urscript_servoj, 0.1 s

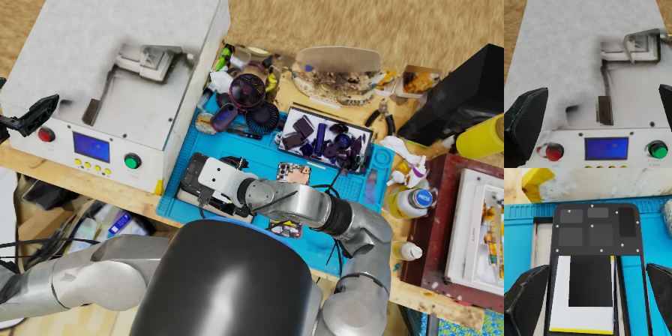R joints -51 -16 56 -31 58 70 -12, 159 113 65, 9 71 -69, 100 -8 4, 71. L joints 58 66 106 -14 -65 70 -47, 163 385 268, 85 0 -53, 0 -100 0, 82. Camera 88 7 702, 18 6 -98, 34 -94 0
servoj([-0.8957, -0.2800, 0.9798, -0.5375, 1.0178, 1.2179, -0.2173]) # right
rq_move(34) # right
servoj([1.0094, 1.1592, 1.8550, -0.2434, -1.1342, 1.2300, -0.8128]) # left
rq_move(0) # left

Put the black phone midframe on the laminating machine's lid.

servoj([-1.0790, -0.2433, 0.7122, -0.4637, 1.2254, 1.3407, -0.1668]) # right
rq_move(78) # right
